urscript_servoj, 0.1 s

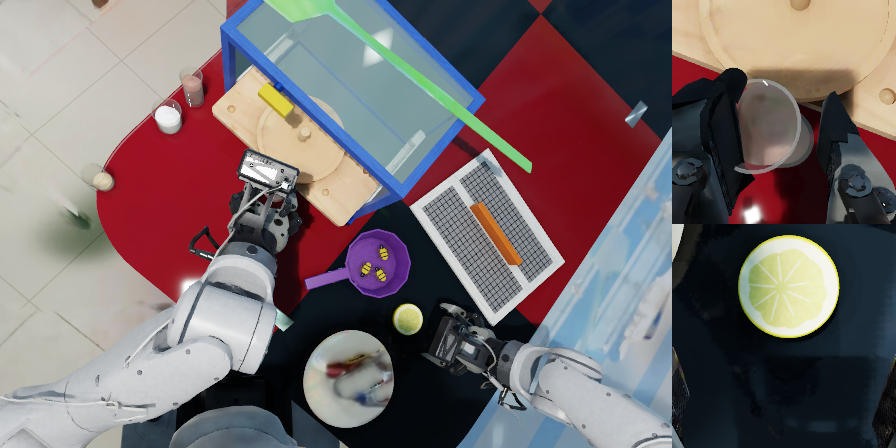R joints -67 23 13 -121 -52 -17 -11, 173 -366 76, 24 48 -85, 89 -46 0, 92. L joints 66 -85 -38 -115 93 34 -69, 422 -55 218, 77 -29 -57, -34 -94 2, 31. Camera 297 3 846, 10 -22 -97, -2 -97 22
servoj([-1.1663, 0.4077, 0.2248, -2.1094, -0.9072, -0.3015, -0.1860]) # right
rq_move(61) # right
servoj([1.1437, -1.4906, -0.6613, -2.0110, 1.6147, 0.5940, -1.2073]) # left
rq_move(190) # left

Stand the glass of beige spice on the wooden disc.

servoj([1.1127, -1.7073, -0.5108, -1.8224, 1.8714, 0.7696, -1.2384]) # left
rq_move(214) # left
